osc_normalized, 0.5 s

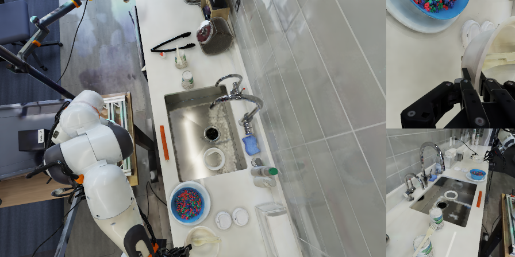R 360 -607 336, 67 6 -74, 74 5 67, 14. Camera 433 -297 1244, 4 24 -97, 99 -16 0

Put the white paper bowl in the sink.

[0.115, 0.441, 0.150, 0.001, 0.005, 0.344, 0.68]
